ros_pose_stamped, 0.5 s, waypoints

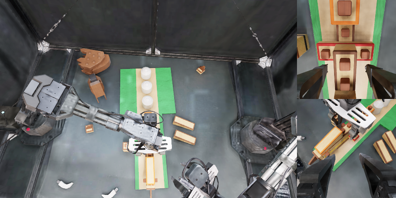R -175 -121 153, 49 62 -61, 79 -62 1, 47. L -98 -20 58, 1 0 -100, 12 -99 0, 61. Camera -260 -17 867, 44 2 -90, 8 -100 1
right_pose: {position: {x: -0.1752, y: -0.1215, z: 0.1531}, orientation: {x: -0.806, y: -0.394, z: -0.399, w: 0.191}}
right_gripper: {position: 0.0470}
left_pose: {position: {x: -0.0984, y: -0.0203, z: 0.0584}, orientation: {x: -0.998, y: -0.058, z: -0.005, w: 0.001}}
left_gripper: {position: 0.0613}

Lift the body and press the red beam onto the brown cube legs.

right_pose: {position: {x: -0.1716, y: -0.1200, z: 0.1527}, orientation: {x: -0.798, y: -0.418, z: -0.387, w: 0.198}}
right_gripper: {position: 0.0472}
left_pose: {position: {x: -0.1014, y: -0.0196, z: 0.0590}, orientation: {x: -0.998, y: -0.061, z: 0.000, w: 0.001}}
left_gripper: {position: 0.0211}
